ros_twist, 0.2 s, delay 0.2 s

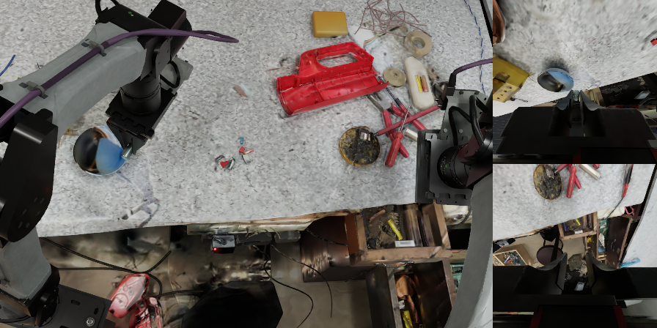R 315 -292 178, 35 -7 -93, 22 -96 15, 39. L 281 176 72, -4 0 -100, -19 -98 1, 14. Camera -2 -3 843, 37 -1 -93, 28 -95 13

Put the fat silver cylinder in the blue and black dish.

right_twist: {linear: {x: 0.000, y: 0.000, z: 0.000}, angular: {x: 0.00, y: 0.00, z: 0.00}}
right_gripper: {position: 0.040}
left_twist: {linear: {x: -0.017, y: 0.027, z: -0.064}, angular: {x: -0.03, y: 0.00, z: -0.60}}
left_gripper: {position: 0.011}
